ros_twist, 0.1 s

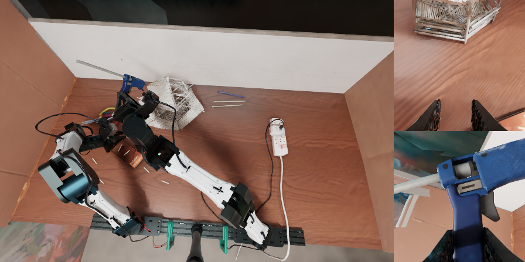R 390 268 411, 84 54 4, 24 -30 -92, 23. L 375 380 100, 51 -68 -53, -77 -63 6, 23. Camera 66 9 914, 40 3 -92, 7 -100 0

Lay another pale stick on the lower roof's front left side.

right_twist: {linear: {x: 0.000, y: 0.000, z: 0.000}, angular: {x: 0.00, y: 0.00, z: 0.00}}
right_gripper: {position: 0.000}
left_twist: {linear: {x: -0.093, y: 0.023, z: -0.053}, angular: {x: 0.01, y: 0.07, z: 0.21}}
left_gripper: {position: 0.024}
